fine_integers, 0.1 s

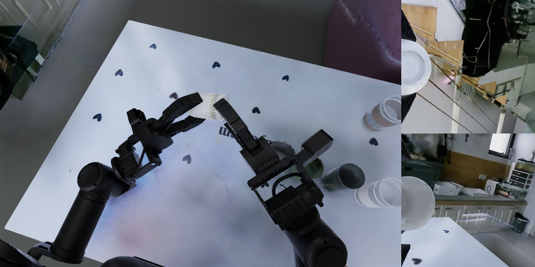R 421 20 242, 66 71 -25, 1 -34 -94, 94. L 434 70 223, 66 -66 35, -15 34 93, 62. Camera 176 -2 776, 31 9 -95, 29 -96 0
42093,2006,24224,-18183,4784,-6952,9385,43416,6958,22317,11055,5497,5658,6196

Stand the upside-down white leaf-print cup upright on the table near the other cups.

42764,2569,23933,-18163,4804,-6957,8490,43415,6958,22316,11060,5502,5655,2080
